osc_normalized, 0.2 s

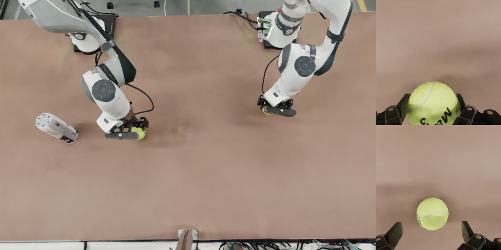R 545 -223 102, 0 -1 -100, 2 -100 1, 85. L 436 401 52, 0 -1 -100, -17 -99 1, 67. Camera 864 34 1031, -34 -2 -94, 1 100 -2

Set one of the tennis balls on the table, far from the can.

[0.003, 0.000, 0.000, 0.000, 0.000, 0.000, -1.00, -0.003, 0.084, -0.015, 0.001, 0.009, 0.015, 0.37]
